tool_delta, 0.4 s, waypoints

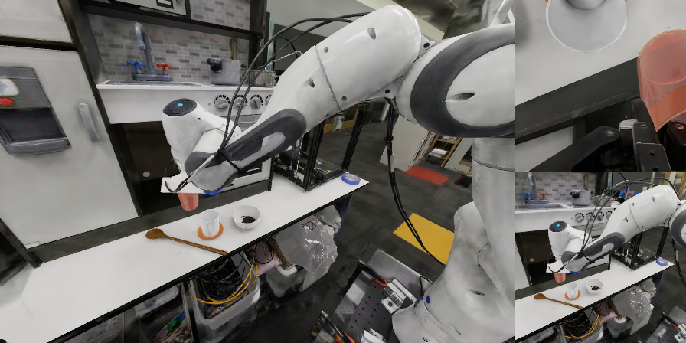R -198 375 520, -11 91 40, -99 -7 -11, 7. Camera 558, 2 48 88, 100 -5 0

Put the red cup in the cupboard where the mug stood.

R457541539502499502494
